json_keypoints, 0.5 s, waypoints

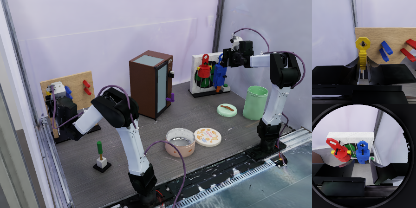R 464 -429 242, 95 -18 -26, -18 -98 0, 58. L 478 520 243, 98 7 19, 7 -100 -1, 19. Camera -624 606 853, 75 -40 -52, -47 -88 0
{"right": {"points": [350.2, -407.9, 273.2, 471.3, -391.0, 242.2, 457.0, -467.2, 241.9]}, "left": {"points": [361.0, 511.5, 220.1, 479.9, 500.4, 242.8, 477.0, 539.3, 243.3]}}

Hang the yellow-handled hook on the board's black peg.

{"right": {"points": [350.2, -407.2, 273.6, 471.3, -390.2, 242.3, 456.9, -467.0, 242.5]}, "left": {"points": [364.0, 512.0, 217.9, 482.4, 509.0, 239.9, 481.2, 528.9, 240.0]}}
